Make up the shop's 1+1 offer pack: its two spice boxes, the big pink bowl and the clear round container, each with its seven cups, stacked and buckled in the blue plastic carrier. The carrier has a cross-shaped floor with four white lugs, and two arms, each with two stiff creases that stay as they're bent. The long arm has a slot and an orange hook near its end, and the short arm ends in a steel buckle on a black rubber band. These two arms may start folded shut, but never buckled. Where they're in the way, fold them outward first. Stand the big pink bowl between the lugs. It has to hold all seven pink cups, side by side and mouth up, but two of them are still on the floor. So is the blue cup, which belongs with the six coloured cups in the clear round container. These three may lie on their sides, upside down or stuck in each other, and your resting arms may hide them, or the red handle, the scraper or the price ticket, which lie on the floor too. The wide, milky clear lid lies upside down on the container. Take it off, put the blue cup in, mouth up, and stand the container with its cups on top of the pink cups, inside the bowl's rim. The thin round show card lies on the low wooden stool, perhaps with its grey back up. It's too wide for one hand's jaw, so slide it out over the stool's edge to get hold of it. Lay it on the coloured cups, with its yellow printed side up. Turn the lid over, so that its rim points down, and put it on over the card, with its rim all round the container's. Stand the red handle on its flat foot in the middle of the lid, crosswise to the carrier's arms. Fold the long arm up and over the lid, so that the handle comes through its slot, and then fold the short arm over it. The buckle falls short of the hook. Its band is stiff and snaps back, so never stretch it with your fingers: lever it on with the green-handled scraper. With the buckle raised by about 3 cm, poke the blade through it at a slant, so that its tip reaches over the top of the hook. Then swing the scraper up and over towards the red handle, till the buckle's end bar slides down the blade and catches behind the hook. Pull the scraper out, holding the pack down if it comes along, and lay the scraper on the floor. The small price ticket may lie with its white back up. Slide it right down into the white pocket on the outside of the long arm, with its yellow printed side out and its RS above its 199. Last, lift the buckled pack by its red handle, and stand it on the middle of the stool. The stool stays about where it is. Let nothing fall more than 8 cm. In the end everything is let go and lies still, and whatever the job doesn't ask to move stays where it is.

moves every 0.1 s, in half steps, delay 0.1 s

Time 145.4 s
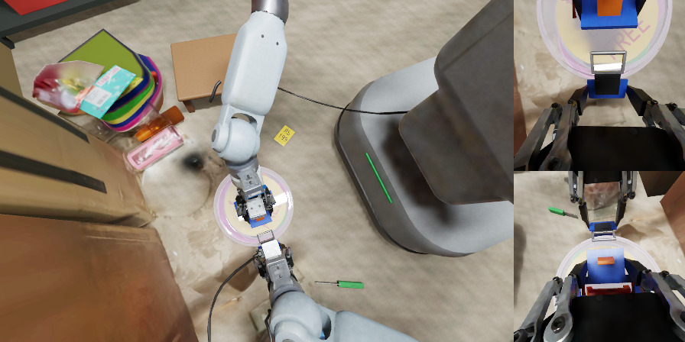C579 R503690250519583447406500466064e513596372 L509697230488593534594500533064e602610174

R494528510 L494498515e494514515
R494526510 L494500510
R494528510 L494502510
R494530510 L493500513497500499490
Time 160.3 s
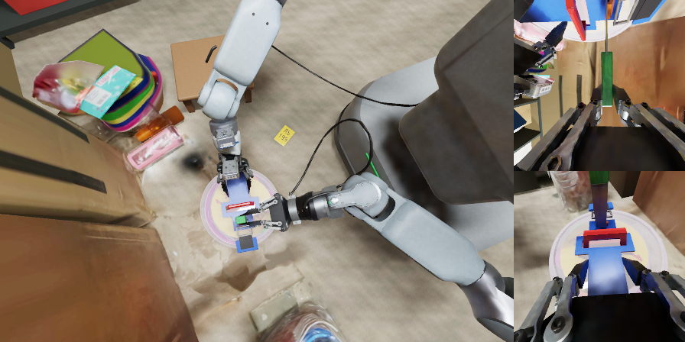C579 R486697269513571430402501482064e519593384 L488663250408534482518497402018e629633208

L492504527476502498490
L495508524476500495490e445502501
L495508524476500495490e437498494
L493498516486502499490
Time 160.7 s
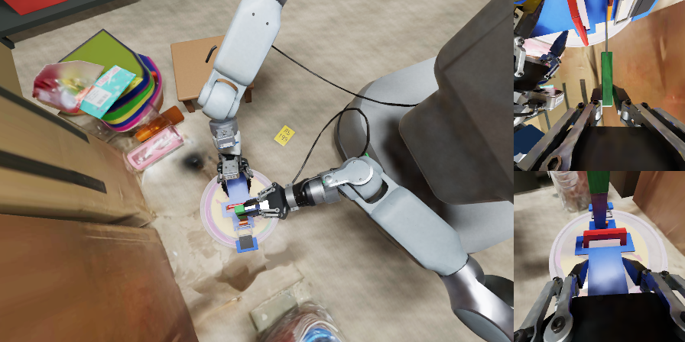C579 R486697269513571430402501482064e519593384 L487663256409534476518480404018e619634208

L497502506
L501496493501498502490
L501488490505500502490
L500482488508500502490e483486466
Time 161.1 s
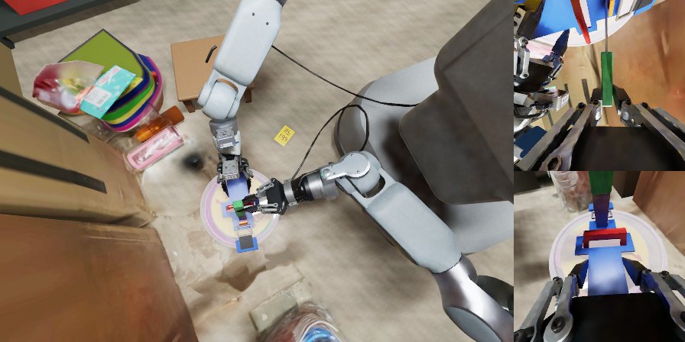C579 R486697269513571430402501482064e519593384 L487663257409533476517478404018e615633207

L500478488508498502490e477484463
L498466485512500505490
L502462478519500505490
L505458468521500504490
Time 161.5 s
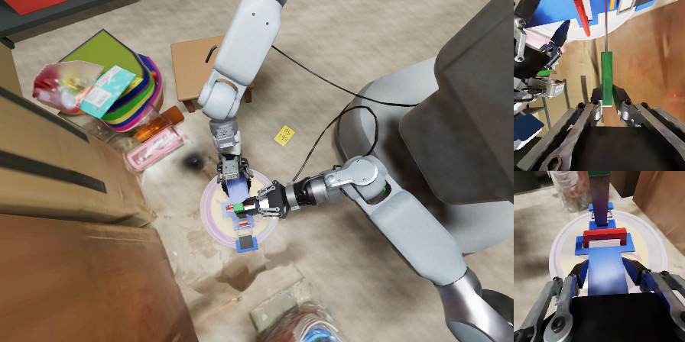C579 R486697269513571430402501482064e519593384 L487658255408534479517487402018e614631201

L506458469521500504490
L503472480511498503490
L500490491
hold
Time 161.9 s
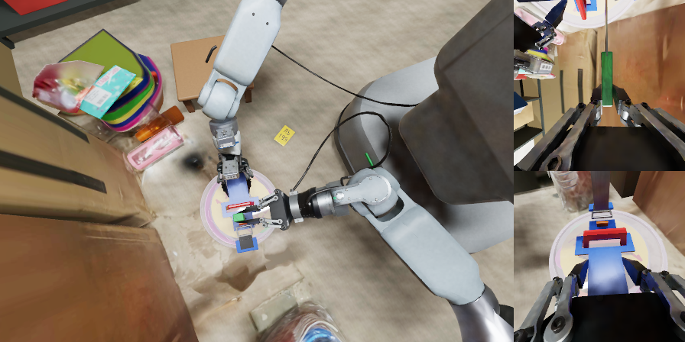C579 R486697269513571430402501482064e519593384 L488652251407534483518498402018e618628195

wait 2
L505500476515500503490
L509500454531500506490
L512504422542498509490
L514506414552498510490
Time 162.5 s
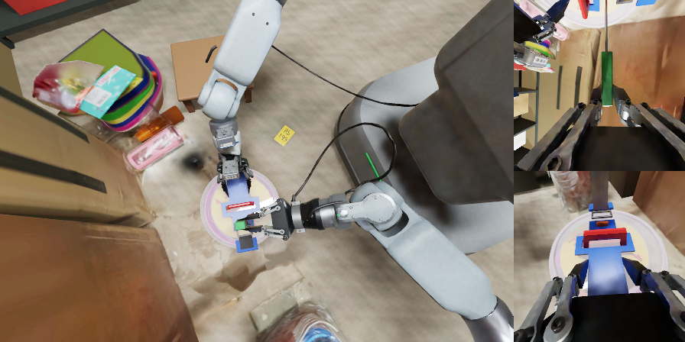C579 R486697269513571430402501482064e519593384 L489653245407534489517515403018e624624190

L517520403552498510490
L516526406552498510490
L516546406552498507490
L514554410552496510490
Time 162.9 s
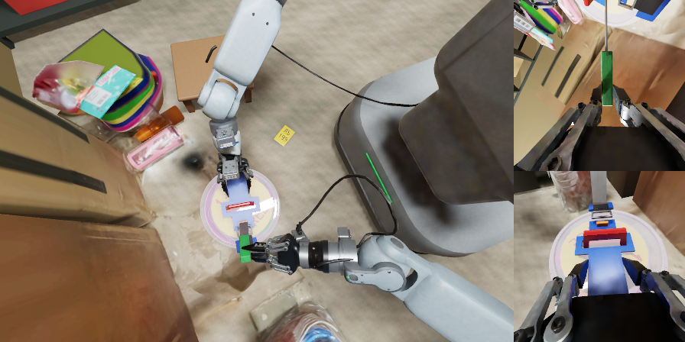C579 R486697269513571430402501482064e519593384 L492656229404528503514555418018e637614179

L515570412551496508490e537492505
L516582418552498507490
L512572431540496505490
L510560448527496503490
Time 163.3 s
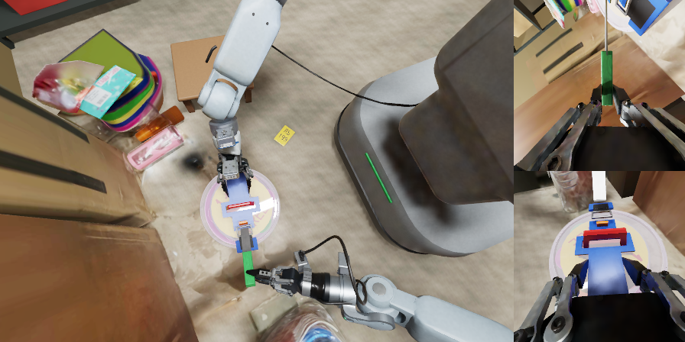C579 R486697269513571430402501482064e519593384 L494668215402518512509584446018e644612179

L504532475514498501490
L503516485
hold
hold
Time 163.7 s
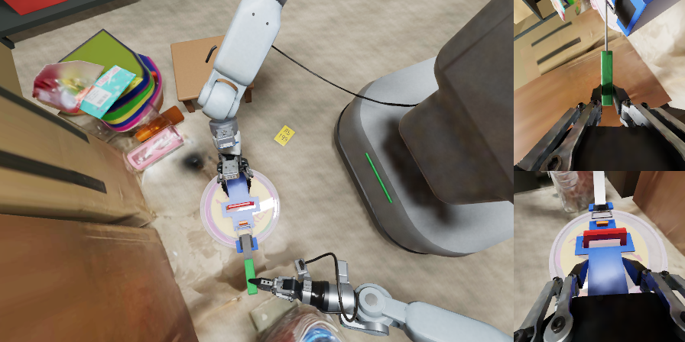C579 R486697269513571430402501482064e519593384 L495673210402516512508588454018e644614181

hold
L498514505
L495526512
L497532515507500501490
L497530511510500501490
L497534511514500501490
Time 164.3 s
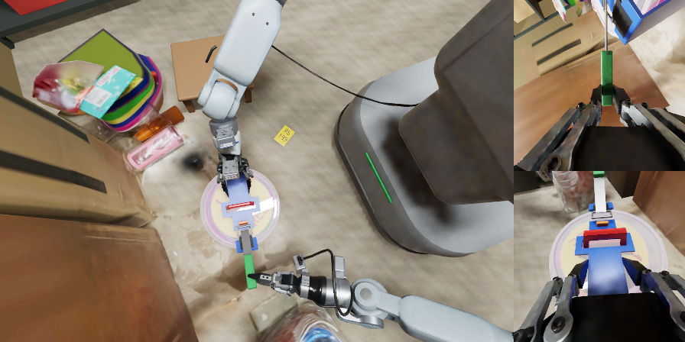C579 R486697269513571430402501482064e519593384 L495678213402514513508590458018e642617184

L495532512518500504490
L497524511521500504490
L497512511523500503490
L493506520513500502490
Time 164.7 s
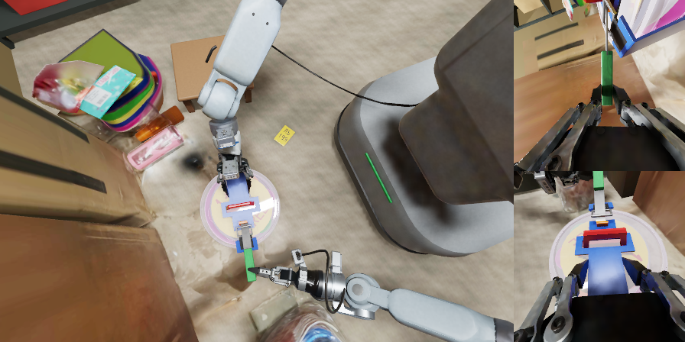C579 R486697269513571430402501482064e519593384 L494683216402510515505596471018e640621189

L492506534500500500490
L493490532482500496490
L495472524468500495490
L497466520462500494490
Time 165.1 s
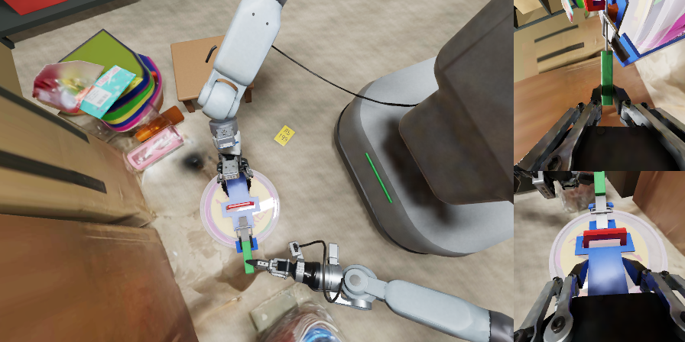C579 R486697269513571430402501482064e519593384 L493682221402512514506594466018e639622191

L497466520464500493490
L498466522464502493490
L499466523464502493490
L499468526465500494490
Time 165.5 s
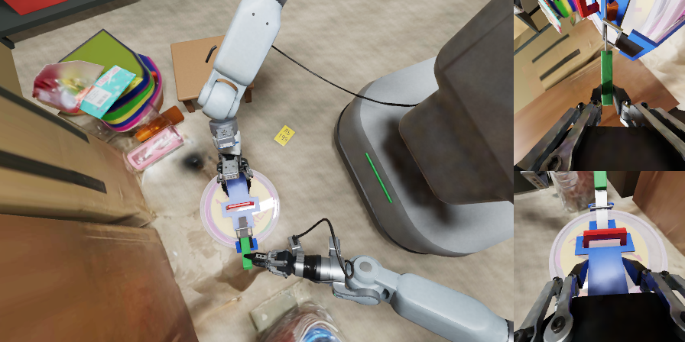C579 R486697269513571430402501482064e519593384 L492675226403520510511580441018e639619186

L499470526465500494490
L498470529466500492490
L496470530466502492490e490508506
L496474534465502494490e487514514
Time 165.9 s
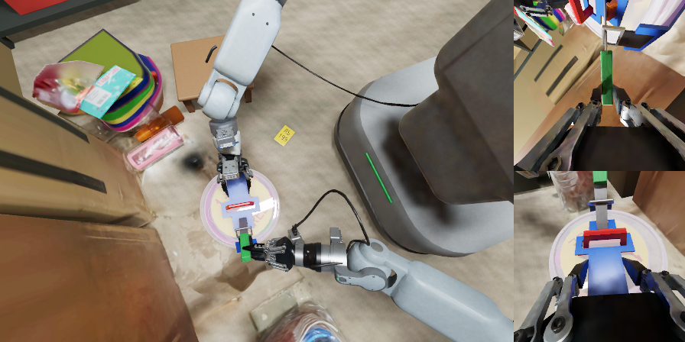C579 R486697269513571430402501482064e519593384 L491669231404527503514561422018e636618184

L496476534465500494490
L494478538465500494490
L493480541465500494490
L493482541467500493490
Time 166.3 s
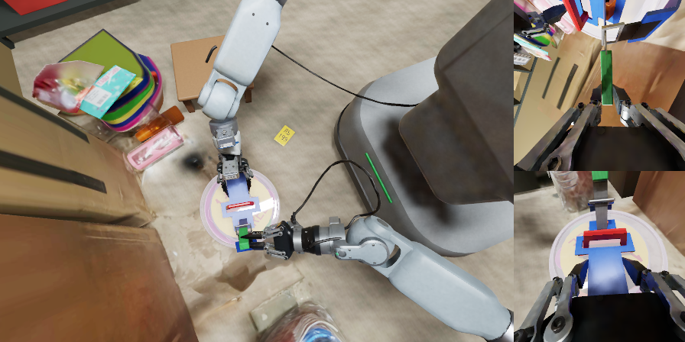C579 R486697269513571430402501482064e519593383 L490665238405531495517537409018e632622188

L491486542467502493490
L492488543465502494490
L491490546465500494490
L491496546465500494490
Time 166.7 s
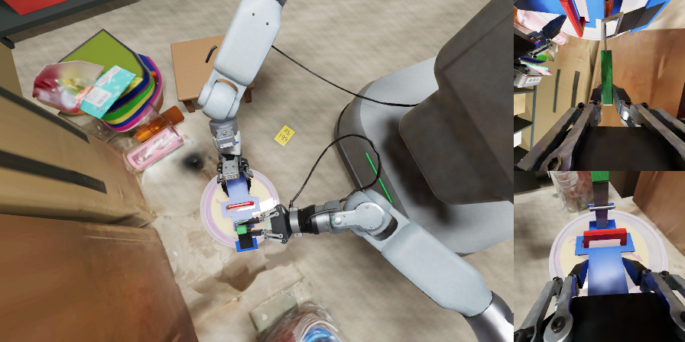C579 R486697269513570430402501482064e519593383 L489663245407534486518511402018e624627194

L491498546465502494490
L490502544465502494490
L492504543465502494490
L492506539469500494490e442508528
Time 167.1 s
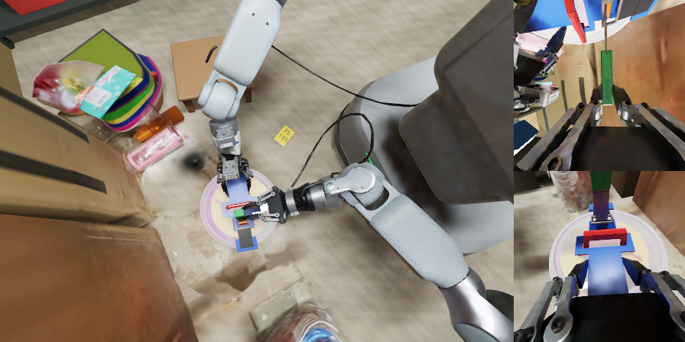C579 R486697269513570430402501482064e519593383 L487663254408533478518484403018e616631202

L493506532474500494490e444502520
L495504519483502498490
L496502514487502501490
L495504516486500499490
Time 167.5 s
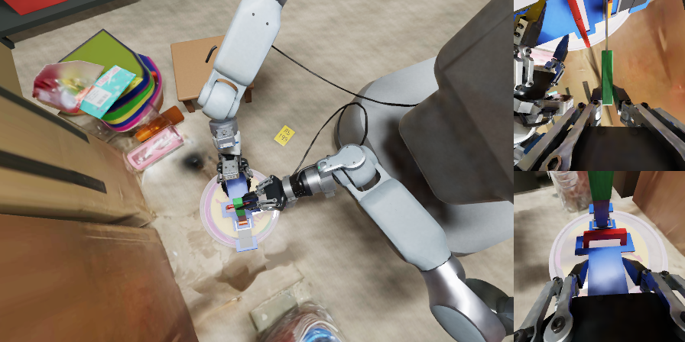C579 R486697269513571430402500482064e519593383 L486664259409532473517468407018e607632207

L494504515485500497490
L496502509492500498490e476496502
L498500508493500499490e475496500
L496502514488502500490
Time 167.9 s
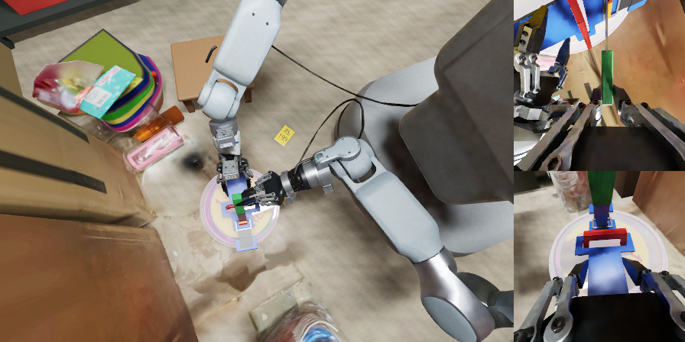C579 R486697269513571430402500482064e519593383 L486665261410532470516461410018e604633210

L497504515486502499490
L497502511488500500490
L497500506494500501490
L497498502
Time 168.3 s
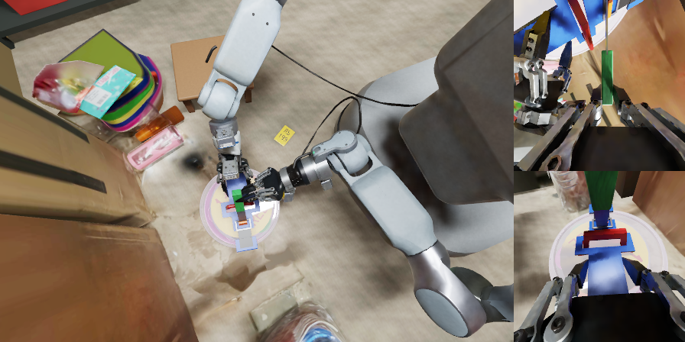C579 R486697269513571430402500482064e519593383 L486666264410531468516454413018e601633212

L498496501
L498496501
L498496501
hold
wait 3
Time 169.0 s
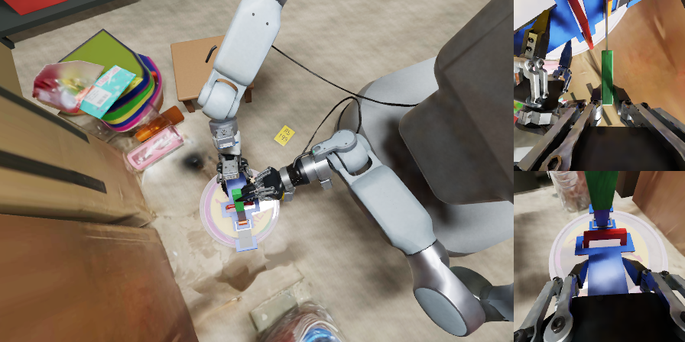C579 R486697269513571430402500482064e519593383 L485666264410530468516453413018e601633213

hold
L499494503
L498488505
L498482508
L497476511
L497468504508500502490
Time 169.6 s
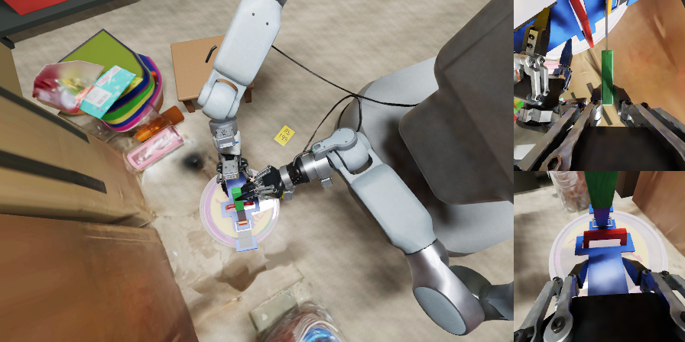C579 R486697269513571430402500482064e519593383 L485664265410530468515453413018e601633213

L502472492514500501490
L505466484518500504490
L505464484521498504490
L503480489514500501490
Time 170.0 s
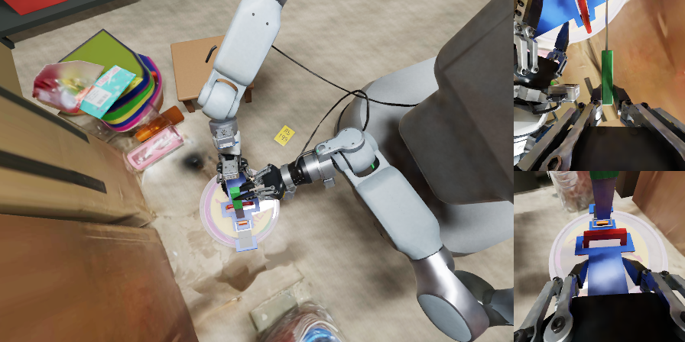C579 R486697269513571430402500482064e519593383 L485657264409531471517462409018e602632210

L503494496
L505504497
L503504498
L503506498
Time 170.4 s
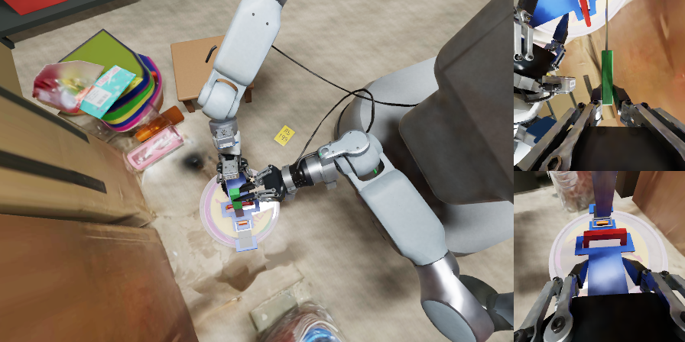C579 R486697269513571430402500482064e519593383 L485655263409531473516466407018e603632209

L503506498
L503504498
hold
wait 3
R501500502500500500518 L517484481509498491490
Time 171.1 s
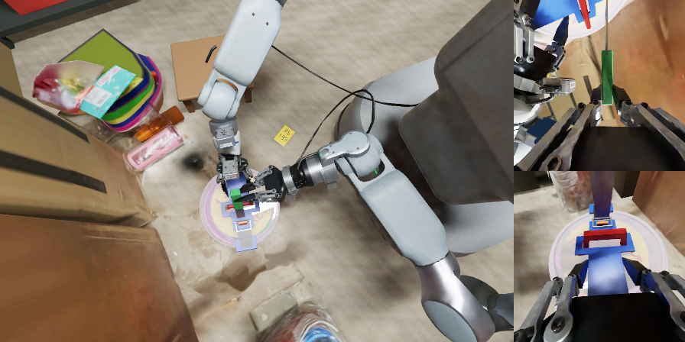C579 R486697269513571430402500482064e519593384 L485656263409532472516466407018e604632208

R501500502500500500518 L534470463518496483490
R503496496500500500514 L553464443533494477490
R508492486 L570480433542496469490
R506476499 L579512428543494471490
